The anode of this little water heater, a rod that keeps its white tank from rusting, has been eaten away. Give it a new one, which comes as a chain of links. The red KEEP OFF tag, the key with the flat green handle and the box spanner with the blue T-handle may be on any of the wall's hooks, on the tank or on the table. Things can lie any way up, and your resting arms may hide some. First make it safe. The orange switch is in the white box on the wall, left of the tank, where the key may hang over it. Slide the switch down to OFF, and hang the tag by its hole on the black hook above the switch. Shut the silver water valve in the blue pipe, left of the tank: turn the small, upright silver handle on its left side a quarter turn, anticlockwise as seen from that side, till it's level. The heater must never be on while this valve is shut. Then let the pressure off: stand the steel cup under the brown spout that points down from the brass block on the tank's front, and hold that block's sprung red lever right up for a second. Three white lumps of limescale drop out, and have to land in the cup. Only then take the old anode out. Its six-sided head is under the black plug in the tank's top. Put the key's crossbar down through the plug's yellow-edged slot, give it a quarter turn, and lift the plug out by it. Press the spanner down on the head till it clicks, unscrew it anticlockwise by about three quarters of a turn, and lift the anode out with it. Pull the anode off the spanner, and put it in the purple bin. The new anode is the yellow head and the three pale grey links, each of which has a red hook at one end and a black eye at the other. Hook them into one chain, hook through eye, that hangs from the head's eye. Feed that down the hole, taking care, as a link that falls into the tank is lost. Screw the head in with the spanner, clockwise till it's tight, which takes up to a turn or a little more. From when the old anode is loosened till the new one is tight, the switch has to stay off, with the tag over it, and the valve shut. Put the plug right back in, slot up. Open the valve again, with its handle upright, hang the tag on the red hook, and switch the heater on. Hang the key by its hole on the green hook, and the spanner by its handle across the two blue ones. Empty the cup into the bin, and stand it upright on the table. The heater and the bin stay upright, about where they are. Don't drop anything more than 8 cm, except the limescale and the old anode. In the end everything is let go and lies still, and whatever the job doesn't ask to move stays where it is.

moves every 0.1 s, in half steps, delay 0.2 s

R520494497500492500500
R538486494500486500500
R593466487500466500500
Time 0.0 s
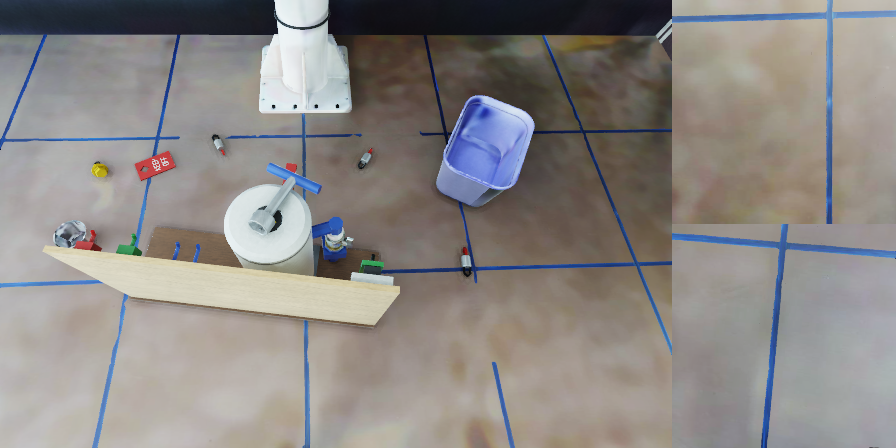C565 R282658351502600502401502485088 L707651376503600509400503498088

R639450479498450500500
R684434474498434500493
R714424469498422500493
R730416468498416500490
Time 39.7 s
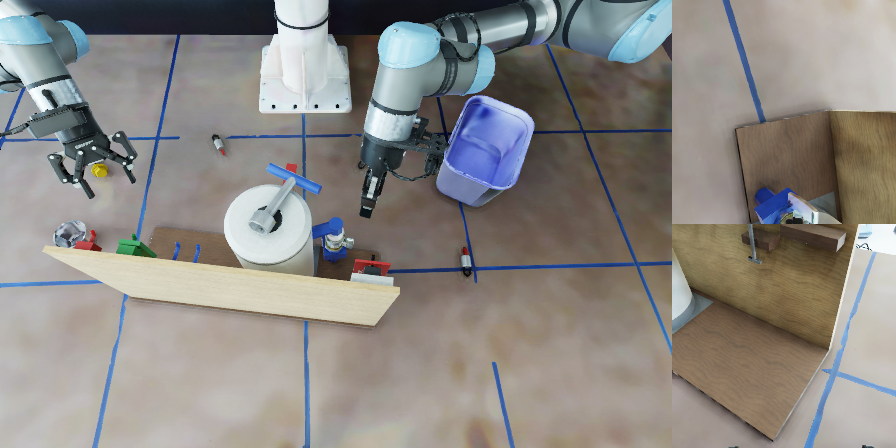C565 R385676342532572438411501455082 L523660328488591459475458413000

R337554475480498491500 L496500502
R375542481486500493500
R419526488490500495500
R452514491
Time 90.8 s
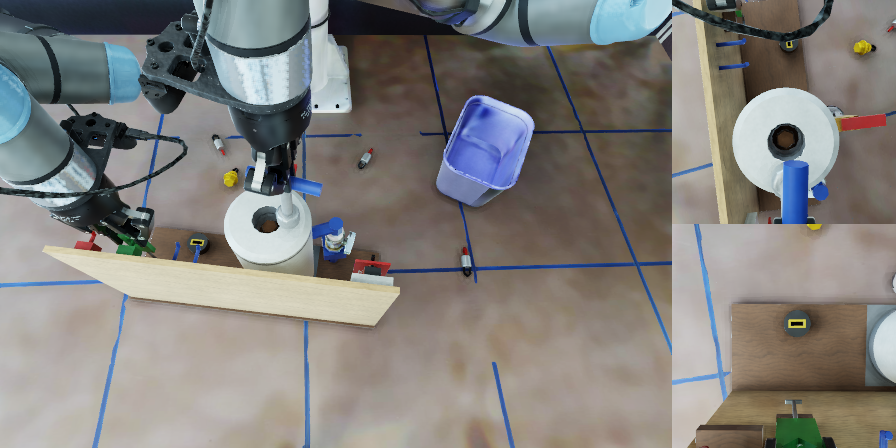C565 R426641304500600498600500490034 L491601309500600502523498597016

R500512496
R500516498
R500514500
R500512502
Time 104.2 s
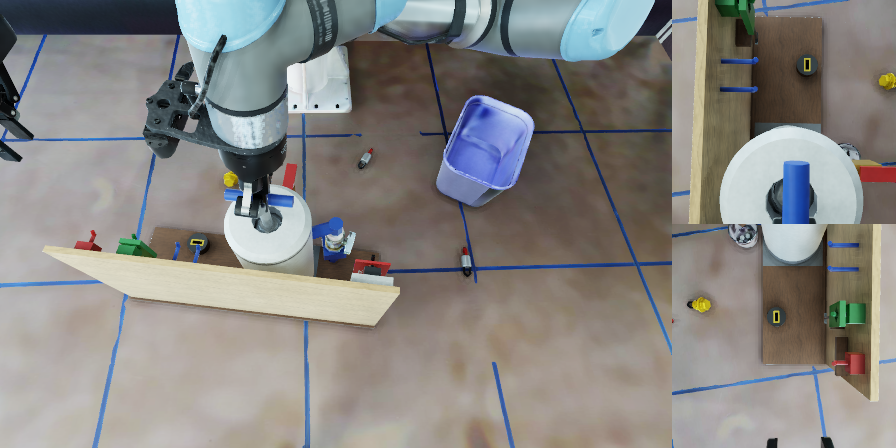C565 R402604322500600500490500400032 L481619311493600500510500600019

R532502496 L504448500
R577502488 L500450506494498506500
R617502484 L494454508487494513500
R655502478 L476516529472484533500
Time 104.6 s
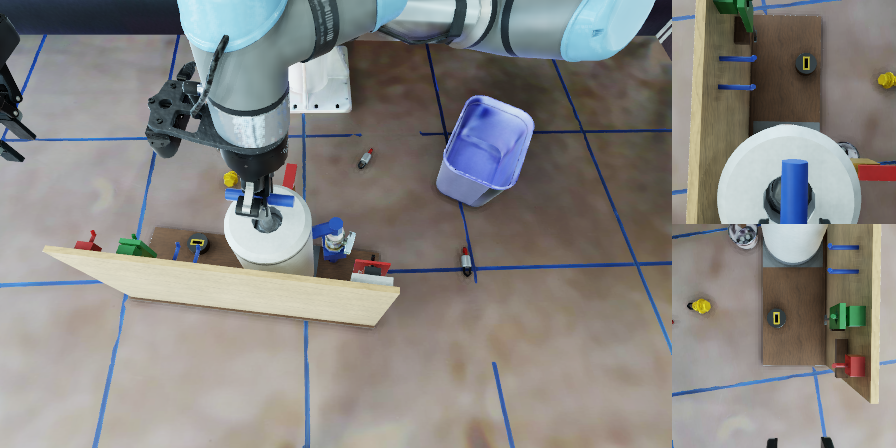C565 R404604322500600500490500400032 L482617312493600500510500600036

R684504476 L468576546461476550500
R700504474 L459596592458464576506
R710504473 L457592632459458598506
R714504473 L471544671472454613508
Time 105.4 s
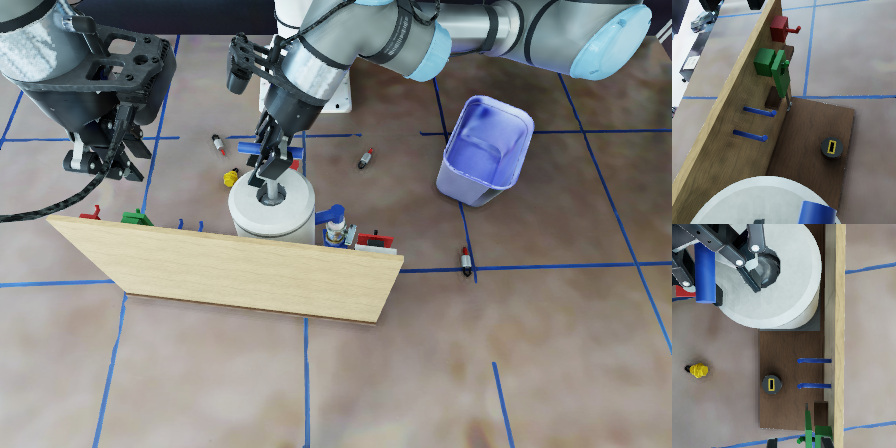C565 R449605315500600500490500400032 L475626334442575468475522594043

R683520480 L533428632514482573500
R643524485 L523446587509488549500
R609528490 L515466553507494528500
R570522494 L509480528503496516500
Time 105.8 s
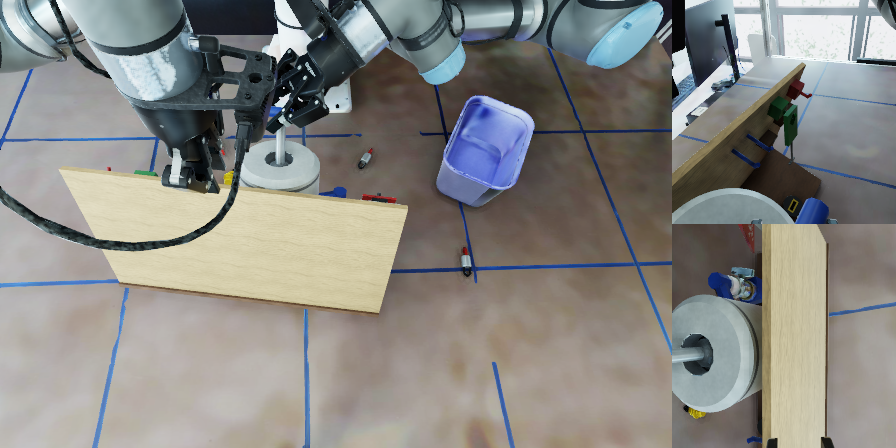C565 R472607312500600500490500400032 L479618353423552464460504592045

R542514496 L503488514502498508500
R522508497 L502492506
R512504499 L500496502
R506502500
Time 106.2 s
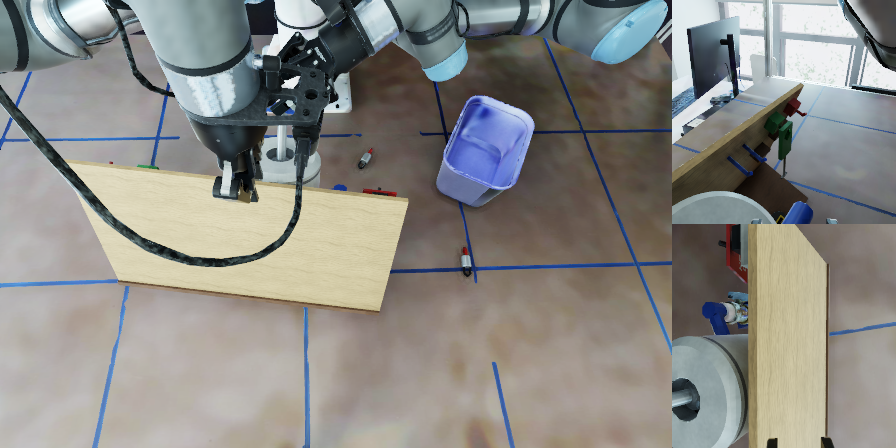C565 R480609312500600500490500401032 L480616356420547463458500591045

hold
hold
hold
hold
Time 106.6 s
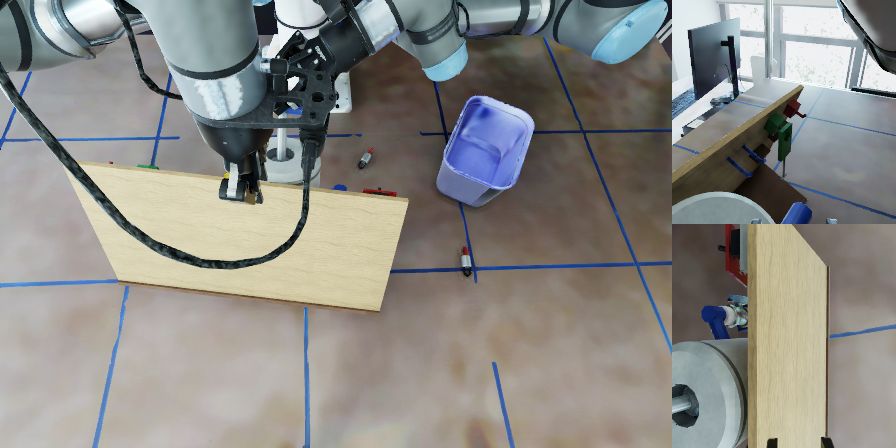C565 R481610311500600500490500400032 L480616357420547463458500591045

hold
hold
R476480503
R454462506
R407458509
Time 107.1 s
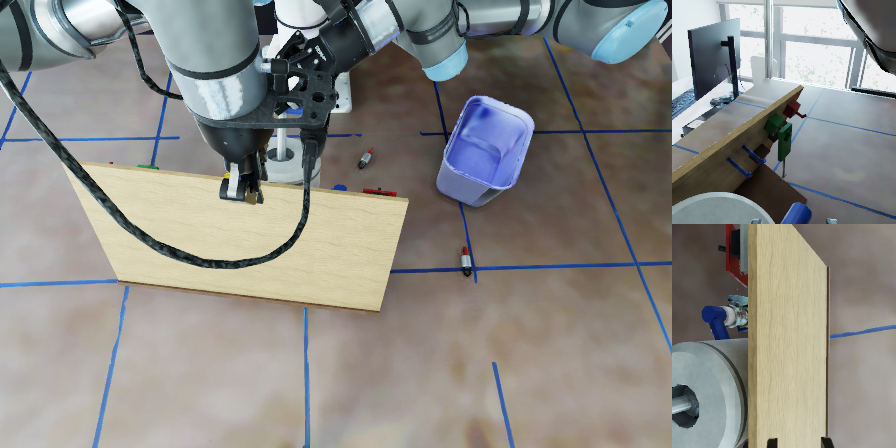C565 R481609312500600500490500400032 L480616357420547463458500591045

R367458511
R335468515 L498498492502500500500
R315476520 L499496484504500498500
R303482522 L497494474508500498500
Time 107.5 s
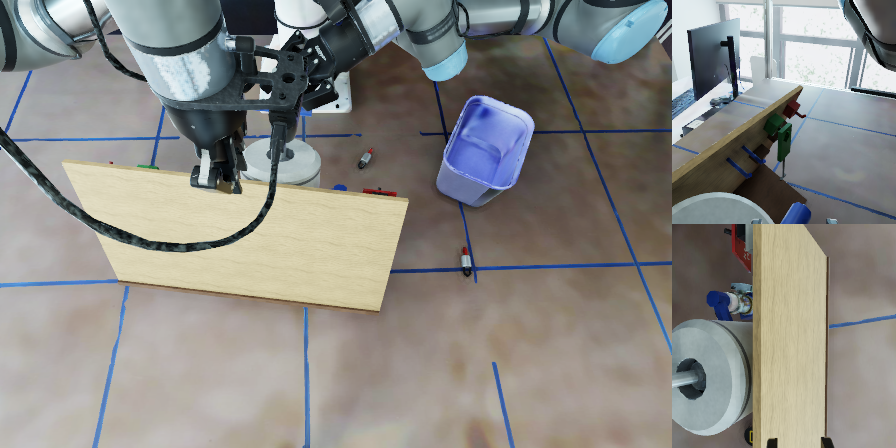C565 R470604313500600500490500400032 L480616357420547463458500591045

R294484523 L498494468510500499500
R294486523 L498494462512500499500
R296486523 L496494458512500499500
R319488523 L497494452514500499500
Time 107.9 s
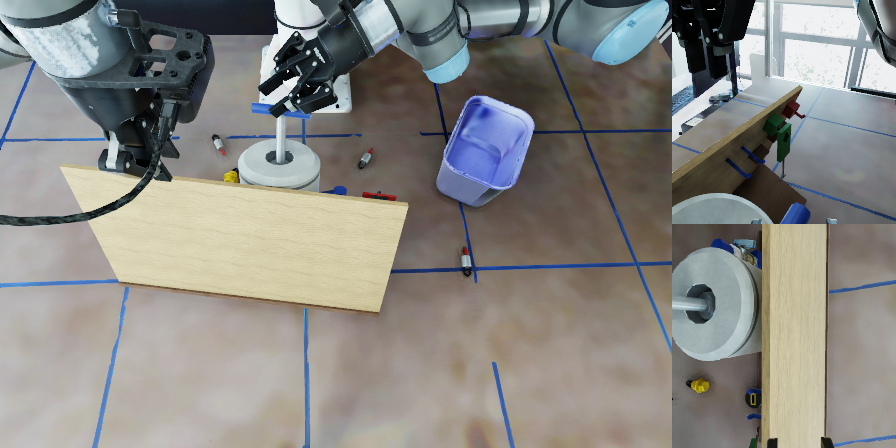C565 R446602316500600500490500400032 L479615354420548465458497591045

R337490519 L497494448516500497500
R375492515 L497496446516500497500
R405494511 L497496446518500497500
R438496507 L497498444518500497500
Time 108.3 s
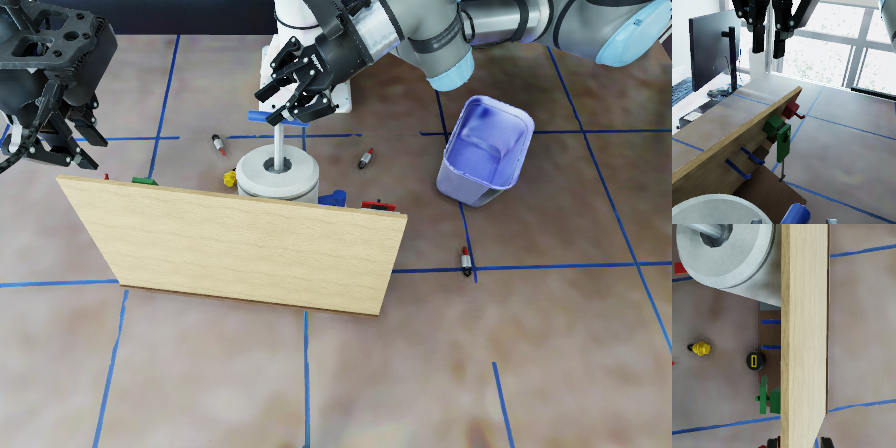C565 R425601318500600500490500400032 L479614348420551468459492591045

R462498504 L497498444518500497500
R478498503 L497498444518500497500
R488500501 L497500444518500497500
R494500500 L497500446516500497500
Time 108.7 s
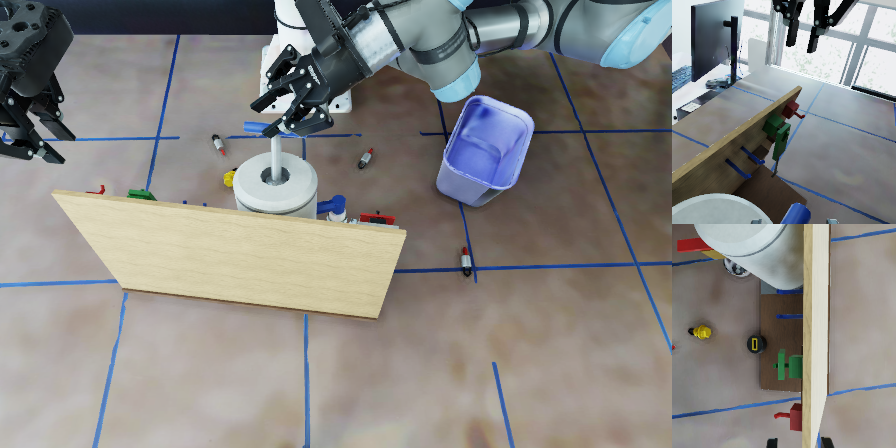C565 R418600319500600500490500400032 L478613341420554472459486590045

L497502448516500497500
L497502450516500499500
L497502452516498499500
L496502454516498499500
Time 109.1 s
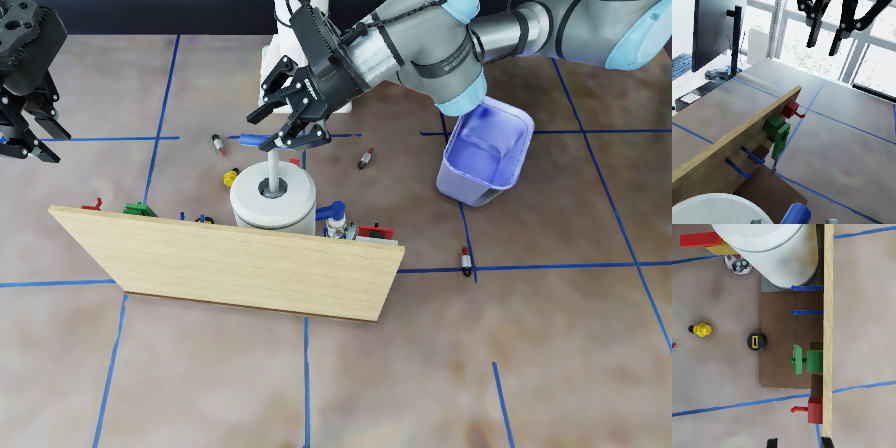C565 R417600319500600500490500400032 L477612335421556476458480589046

L496504456516500499500
L498504460514500499500
L498504464512500499500
L498504468512500499500
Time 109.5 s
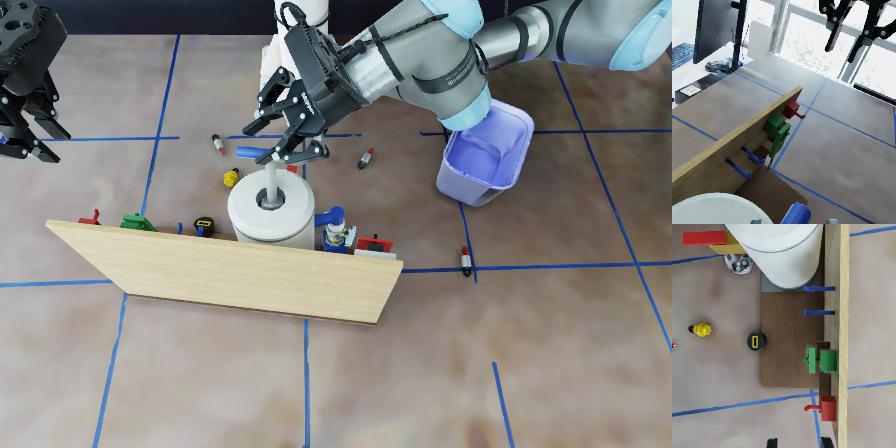C565 R417600319500600500490500400032 L477612329421558479458475587046

L500506470510500499500
L499504472510500499500
L499506474508500498500
L499504478508500498500
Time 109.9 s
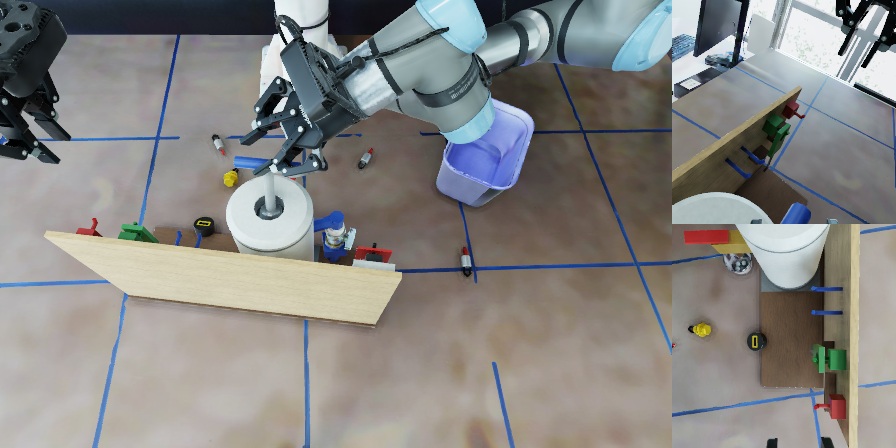C565 R417600319500600500490500401032 L476612325421559481458471586046

L499504480508500498500
L499504484506500498500
L499504484506500498500
L499504486506500498500
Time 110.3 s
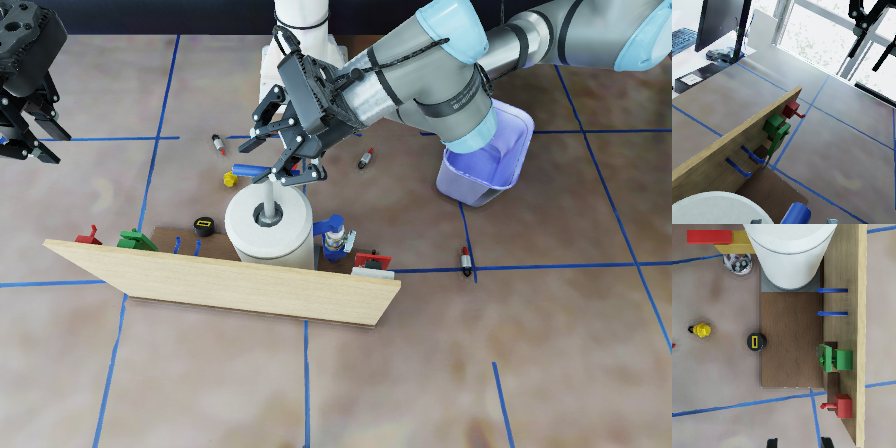C565 R417600319500600500490500400032 L476613322422560483457469585046

L499504486506500498500
L499504486506502500500
L499504486506502500500
L499504486
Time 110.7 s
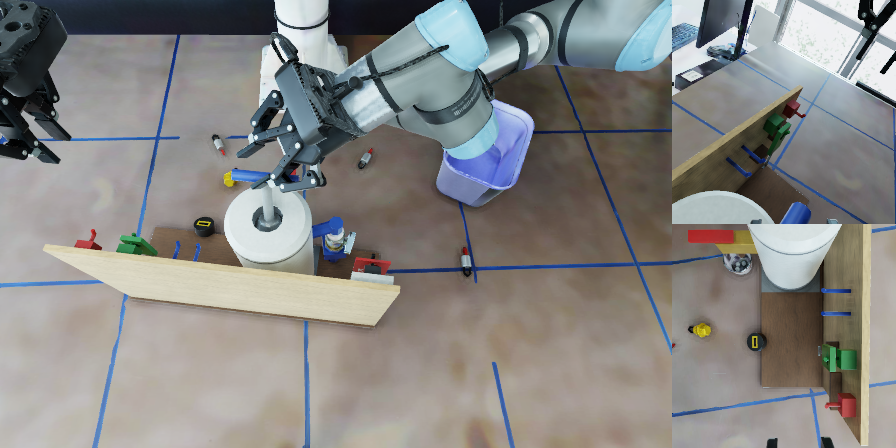C565 R417600319500600500490500400032 L476613320422561484457467584046

L501504484506500498500
L501500486
L501500490
L500500492
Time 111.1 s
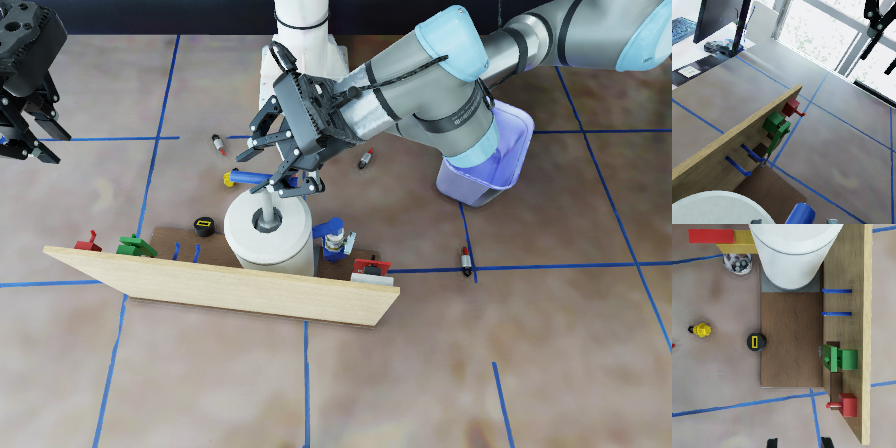C565 R417600319500600500490500400032 L476614319422561486458465584046

L500500494
L500500496
hold
hold
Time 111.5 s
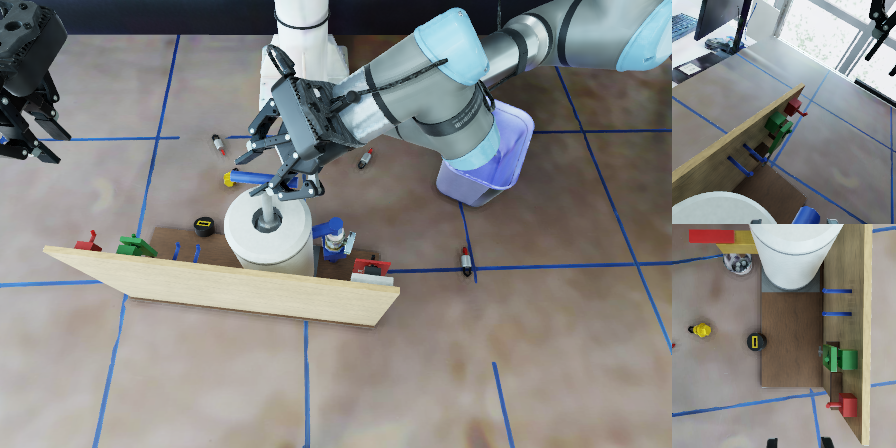C565 R417600319500600500490500400032 L476614318422562487458464583046

hold
L510492501
L516486501
L534470504
L550458507
L565444519
L575432530
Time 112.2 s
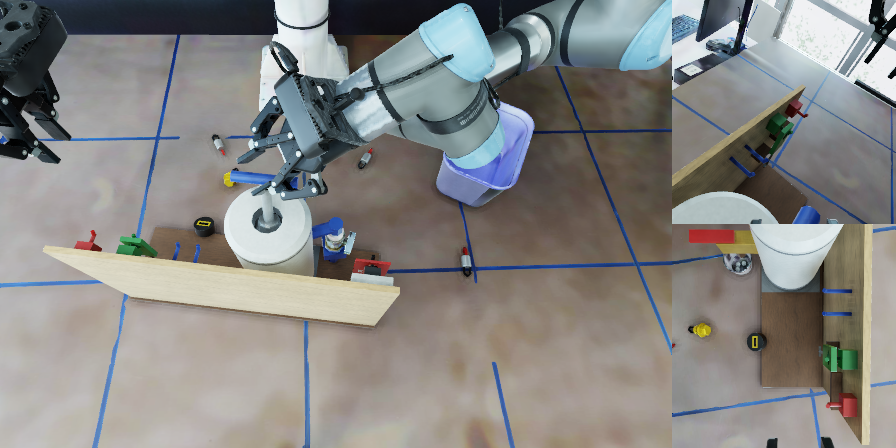C565 R417600319500600500490500400032 L478611318422562487457464583046

R514502501498500500500 L575432560490500501500
R530502502496500500500 L572432586482500503500
R574506506490500501500 L548456621458500506500
R616510508484500501500 L526478646438500507500
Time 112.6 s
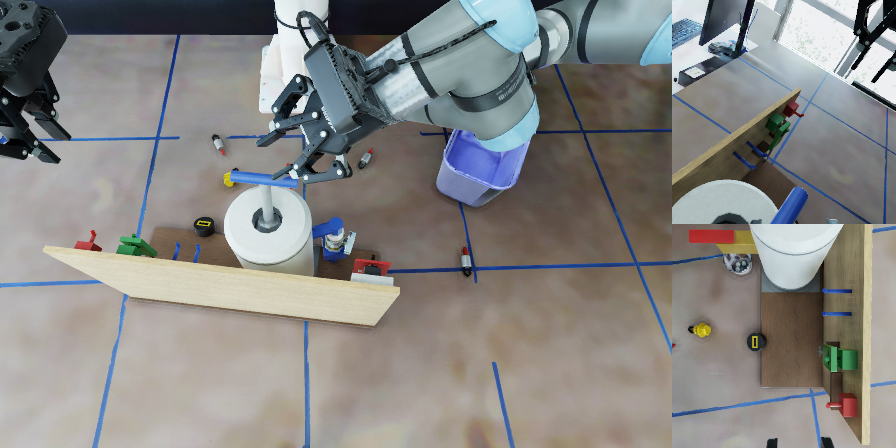C565 R418600319500600499490500401032 L487604322422561485457466584046

R654512512478498503500 L498510660432500506500
R678514513474498503500 L478530661432500506500
R694516514472498503500 L458554644448500505500
R702518515472500503500 L445570627464500502500
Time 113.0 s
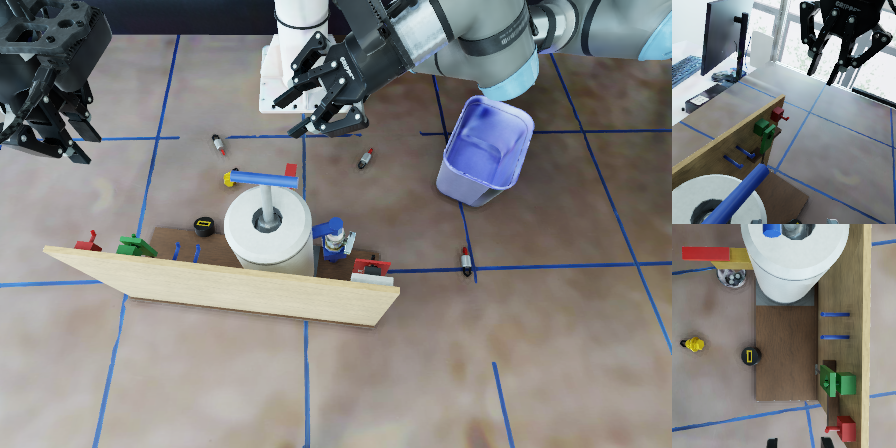C565 R432602320499600492490492401032 L489602339421553471458486590046

R704518515472500503500 L447568597480500501500
R706518515472500503500 L452560574490500501500
R694524506478500501500 L465542548
R682530500484500501500 L478526531
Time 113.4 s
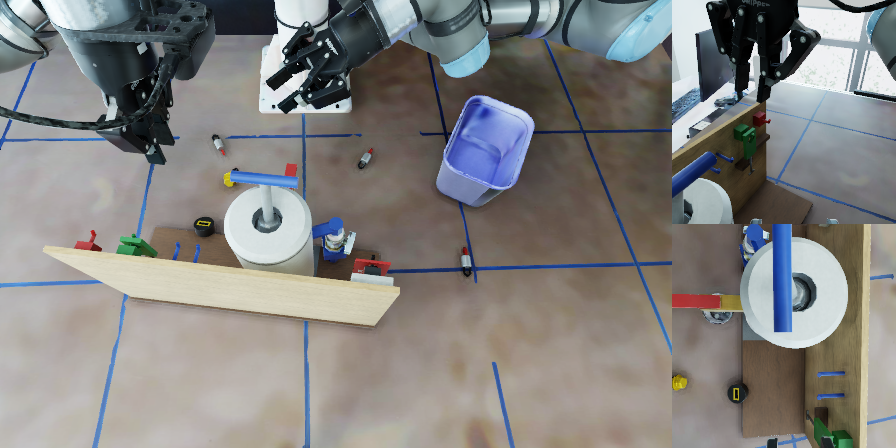C565 R455604321497598481491481402032 L482610353420548464458499591046

R649530494490500499500 L489516517
R619528492494500500500 L495510510
R580520494 L498506506
R550514497 L500506504
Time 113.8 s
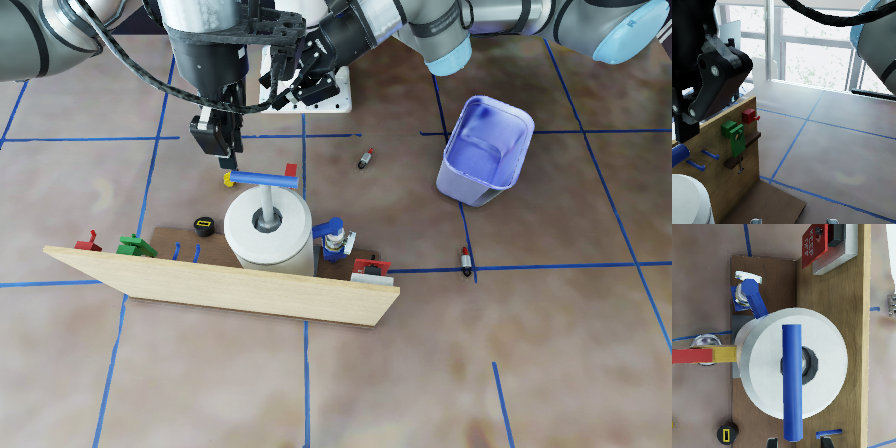C565 R475607321497597474491474404032 L480612356420547463458500591046

R528508497 L500504504
R516504499 L500504502
R510502501
R506502502
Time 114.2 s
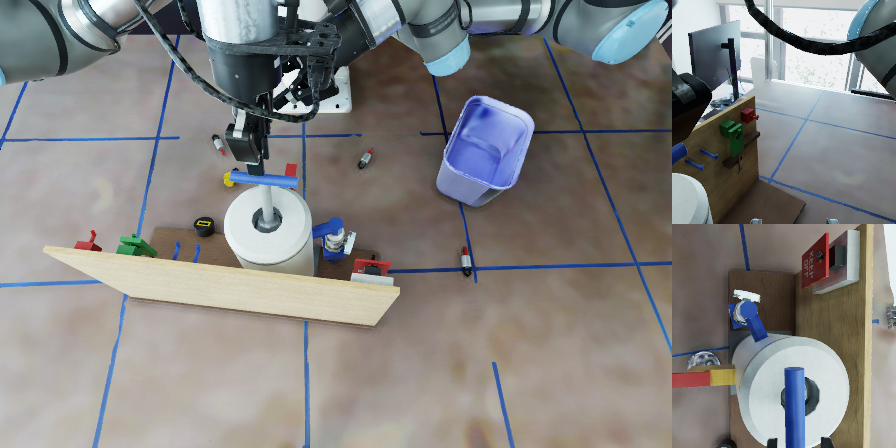C565 R481609320497596474491473404032 L480613356420547463458500591046

R504502502
R504502502
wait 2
R502510498
R500518496
R498532492500498500500
R497548488
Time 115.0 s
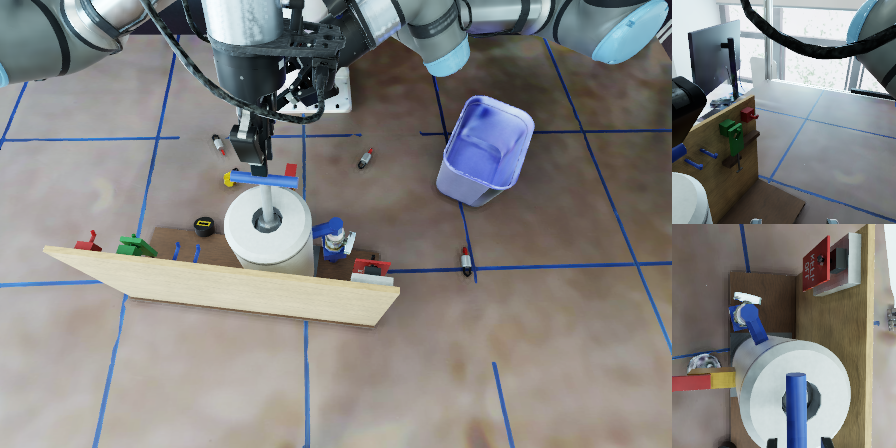C565 R482609320497596473491473404032 L480613357420547463458500591046

R495548488
R497544488
R496532492
R496520494
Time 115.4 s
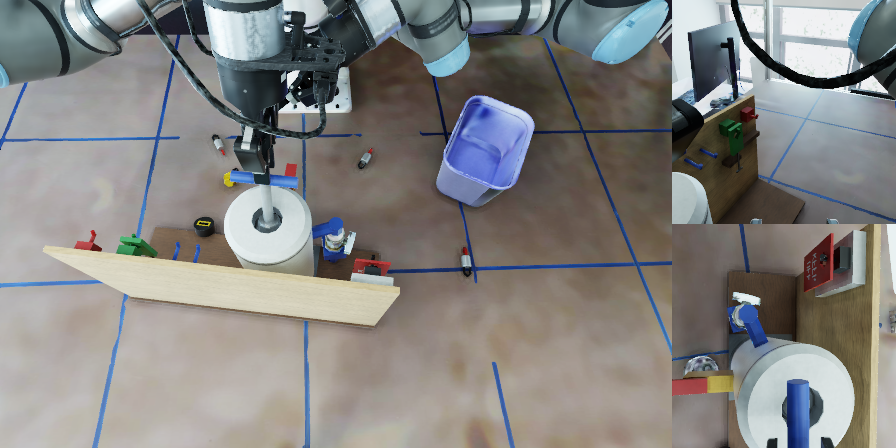C565 R482614319498596473491473404032 L480613357420547463458500591046

R496512498
R496508498
R496506500500500502468
R496506498500500502468
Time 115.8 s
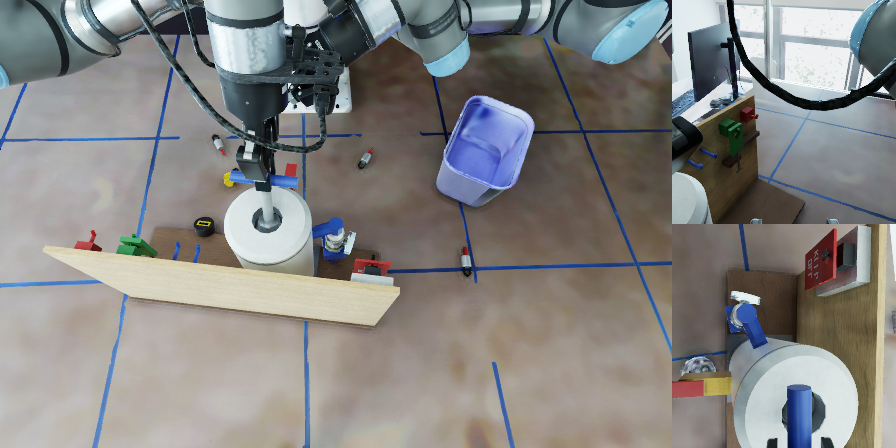C565 R482616319498596473492473404032 L480613357420547463458500591046

R496506500500500502468
R496504500
R496502500500500500476
R496502500500500500484
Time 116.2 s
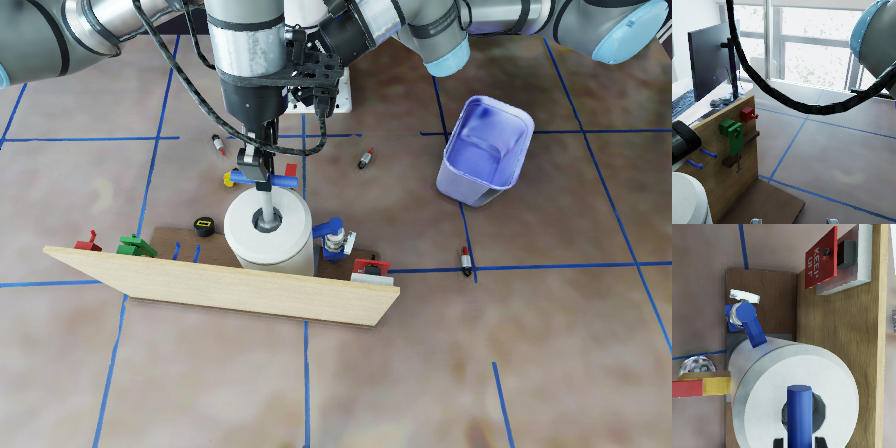C565 R482617318497596473492473404016 L480613357420547463458500591046

R496502494506500500484
R495502490512500499484
R495504484518500499490
R493504480522502499490
R493504478526502499490
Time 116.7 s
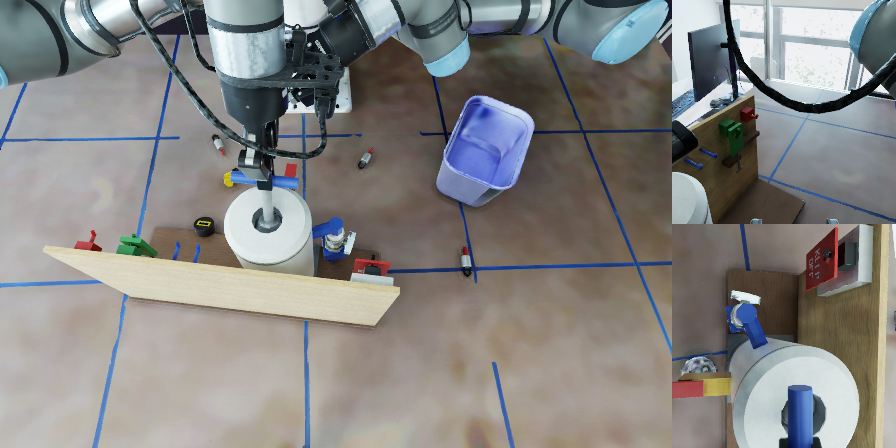C565 R482617318498597476492476403016 L480613357420547463458500591046

R491504478526502497490
R491506478528502497490
R491506478526502497490
R491504478526502497490
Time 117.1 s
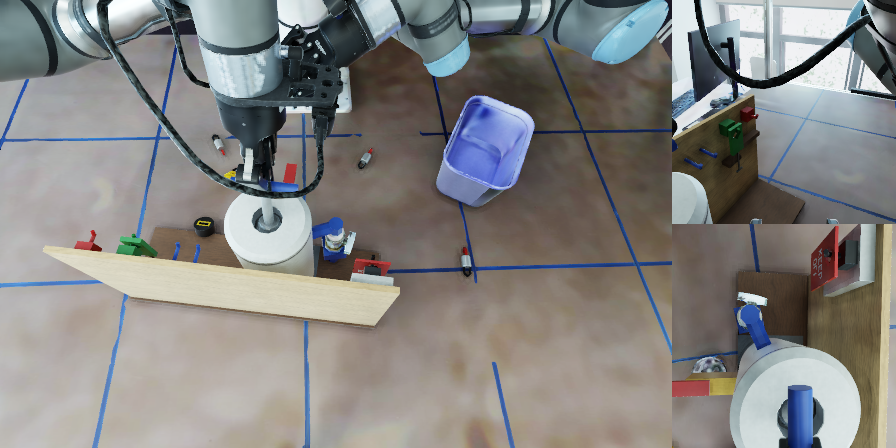C565 R482617315499599486491486401016 L480613357420547463458500591046

R493504478526502497490
R493504484520502499490
R495504490514502501490
R494506494510502501490
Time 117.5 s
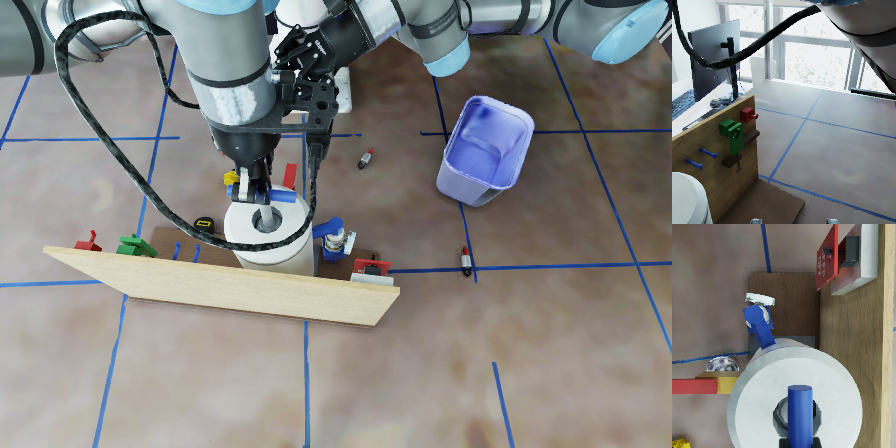C565 R481617312500600496491496400016 L480613357420547463458500591046

R494510498
R494510500
R494510500
R496508502
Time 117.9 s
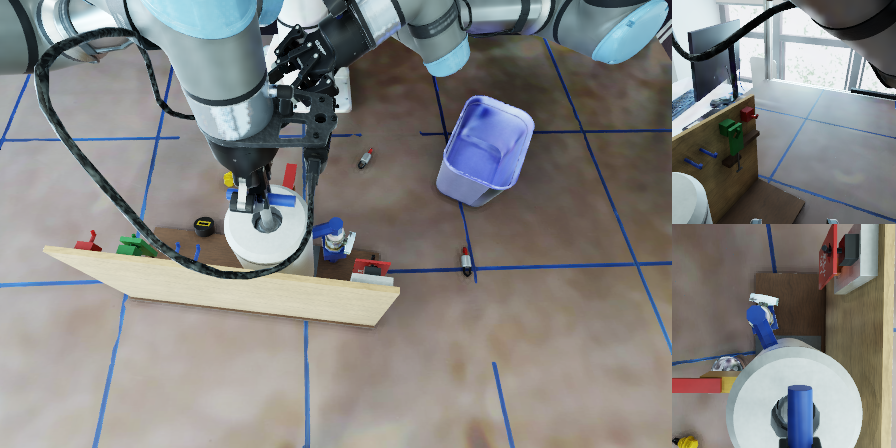C565 R481617311501600499490499400016 L480613357420547463458500591046

R496508502
R496508502
R496508502
R496508504
R496508504
R496508504
R494508504
R494508504
R494508504
R494508504
R494508504
R496508504
R496508504500482502490
R496506504500462500490
R496504504500418500490
R496502504502380500490
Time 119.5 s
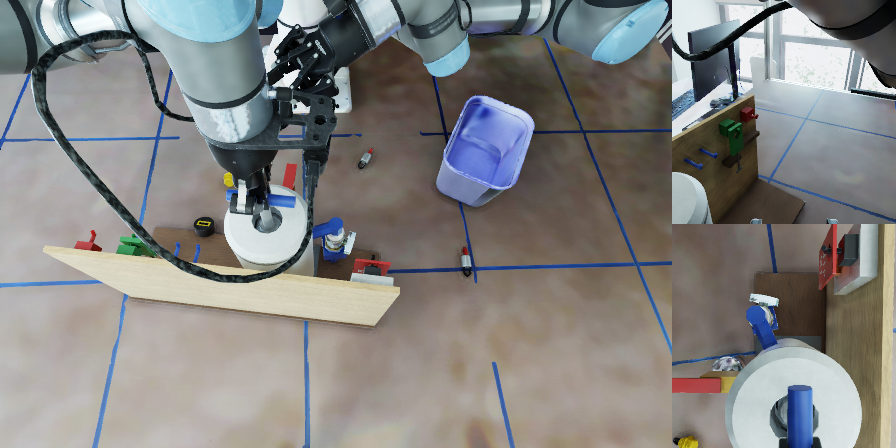C565 R481617311501600499494499400016 L480613357420547463458500591046

R496500504502348500490
R496498504502328500490
R496498504502316500490
R494498502502310500490
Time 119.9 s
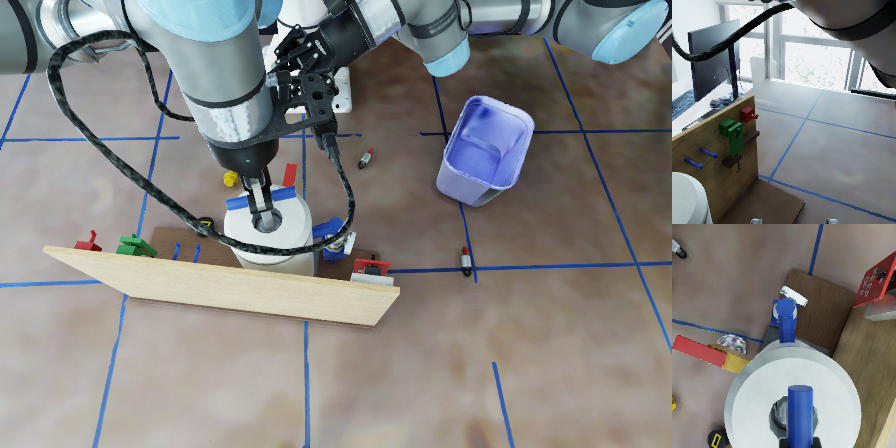C565 R481617312501600500543499410016 L480613357420547463458500591046

R494498502502304500490
R494498502500298500490
R494498502500290500490
R494498500500284502490
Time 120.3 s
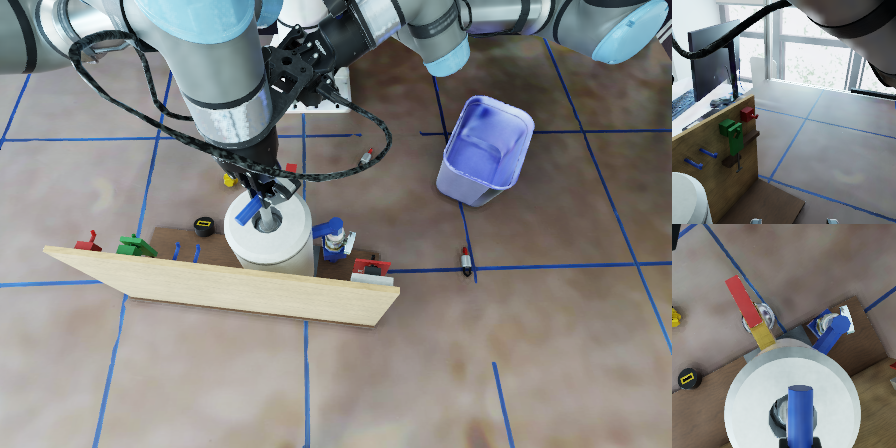C565 R481617312501600501591500459016 L480613357420547463458500591046

R494498500500278502490
R492498500500272502490
R494498500500266502490
R494498500500260502490
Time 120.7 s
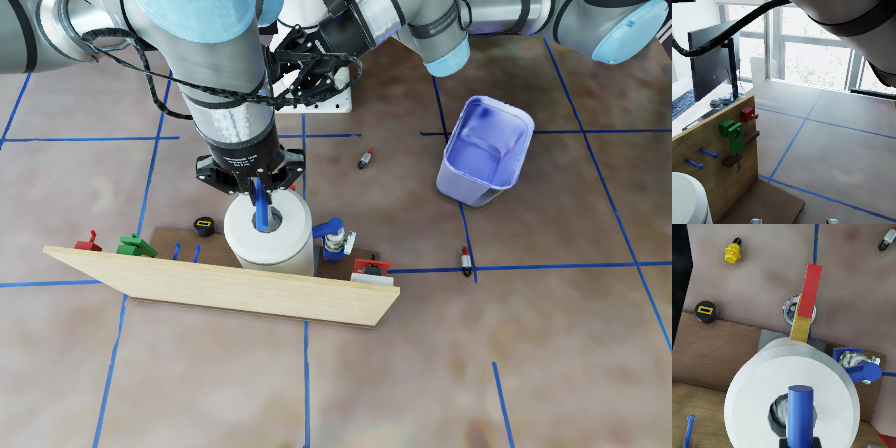C565 R481617312500600501596500528016 L480613357420547463458500591046

R496498498500254502490
R496498498500248502490
R496498498500242502490
R498498498500236502490
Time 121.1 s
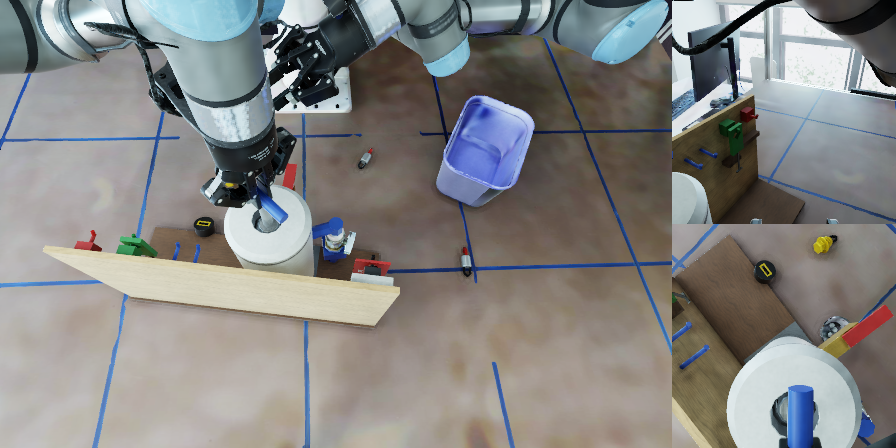C565 R480616311499600500554500584016 L480613357420547463458500591046

R498498498500232502490
R498496498500226502490
R500496500500220502490
R500496500500214502490
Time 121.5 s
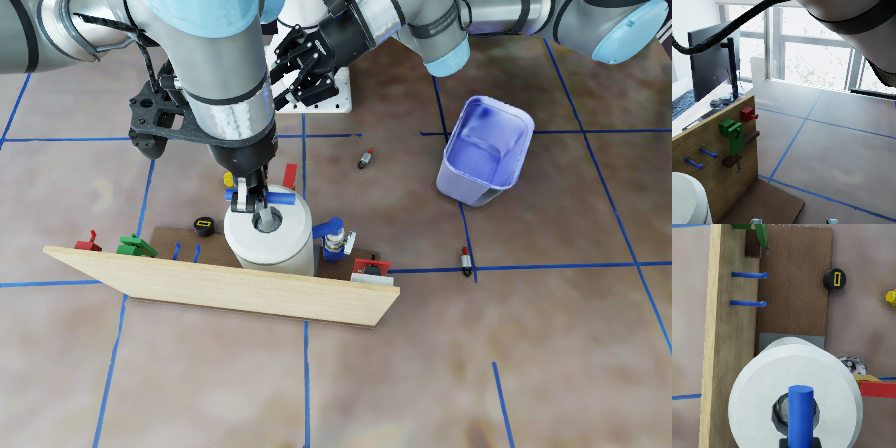C565 R480616311499600500486500599016 L480613357420547463458500591046

R500496500500222502490
R500498500500228500490
R500498500500258500490
R500498500500288500490
